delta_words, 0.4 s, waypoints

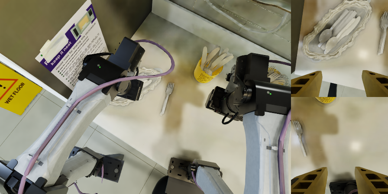R 240 565 137, 7 98 18, 92 1 -38, 38. L -56 585 202, 6 97 24, 96 1 -28, 55. Camera 760, 1 96 28, 100 -1 0

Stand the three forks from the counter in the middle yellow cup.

R left 52 down 27 away 3 tipnear 7 tipleft 2 open 1 L left 25 up 22 near 5 tipaway 3 cw 2 tipright 1 open 1
